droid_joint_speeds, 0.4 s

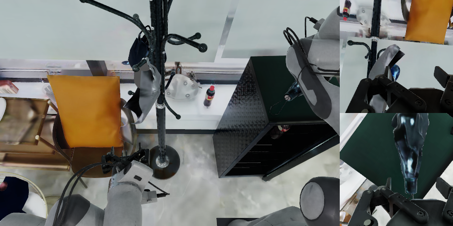R joints 27 -8 -41 -109 -16 115 -140, 552 -559 1231, 17 -23 -96, -77 -64 1, 87. L joints -14 -79 -54 -167 -11 138 -54, 275 111 1186, 83 12 -54, -15 99 0, 88. Camera 7 -22 1924, 48 -2 -88, 0 -100 2

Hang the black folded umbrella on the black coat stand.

[0.00, 0.01, -0.01, 0.00, 0.02, 0.01, -0.02, 0.01, 0.00, 0.01, 0.00, 0.00, 0.00, 0.00, 0.00, 0.00]
